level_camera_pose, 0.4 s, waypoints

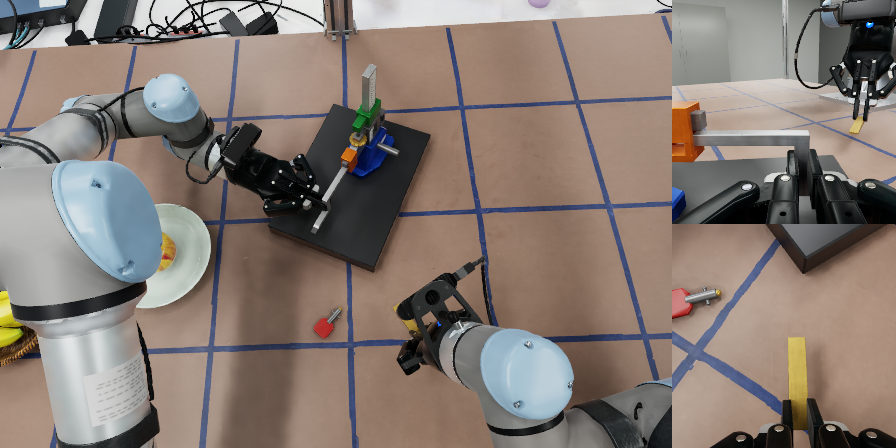R 92 754 148, -21 93 31, 83 0 56, 14. L -63 727 371, 88 0 -48, -48 1 -88, 10. Camera 808, -5 91 41, 100 5 0
R523688287479593531583500556014 L484682343588500452452501412010

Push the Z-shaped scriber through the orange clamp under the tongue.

R523688287479593531583500556000 L485682344588500452452501412000
